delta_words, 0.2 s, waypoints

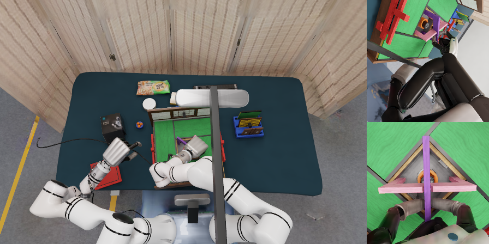R 53 1122 344, -9 99 9, 64 -1 77, 7, tips 14 97 111, 5 111 147, -8 77 94, -25 82 77, -43 75 77. L -185 980 296, 81 58 11, 45 -73 52, 35, tips 20 93 120, 44 123 143, 34 76 79, 51 74 70, 61 80 51. Camera 1238, 1 92 40, 100 -1 0

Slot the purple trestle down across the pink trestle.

R down 6 close 7t500500500i500500500l500500500 L right 0 tipaway 0 open 8t500500499i500499500m500500500
